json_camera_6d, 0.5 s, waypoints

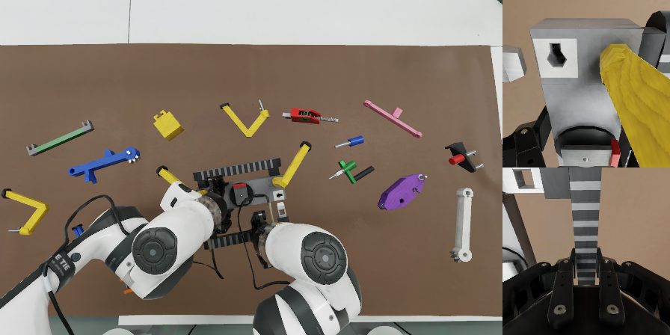R 9 182 685, -26 15 95, 18 98 -11, 25. L -65 80 706, 22 -12 97, -17 -98 -8, 69. Camera 748, 0 -11 -99
{"right": {"position": [0.009, 0.182, 0.685], "rotation": [0.949, -0.140, 0.283, 0.176, 0.979, -0.107], "gripper": 0.025}, "left": {"position": [-0.065, 0.080, 0.706], "rotation": [-0.961, 0.146, 0.235, -0.169, -0.982, -0.080], "gripper": 0.069}}

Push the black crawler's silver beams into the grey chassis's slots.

{"right": {"position": [0.009, 0.181, 0.685], "rotation": [0.949, -0.139, 0.285, 0.175, 0.979, -0.107], "gripper": 0.000}, "left": {"position": [-0.068, 0.078, 0.699], "rotation": [-0.957, 0.172, 0.233, -0.174, -0.985, 0.013], "gripper": 0.029}}
